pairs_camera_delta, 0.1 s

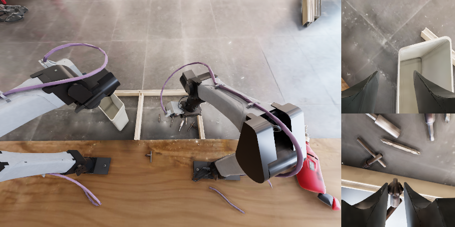R 109 6 603, -15 46 87, -25 -87 42, 20. L -349 -75 486, -66 -32 68, 68 -63 37, 45. Camera 618, -2 -39 -92

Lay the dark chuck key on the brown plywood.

R: position x=-29 y=+12 z=-33 rotation rx=+2.2 ry=+3.8 rz=+12.9 grip=-20 | L: position x=+0 y=+0 z=+0 rotation rx=-0.1 ry=+0.0 rz=+0.0 grip=+1
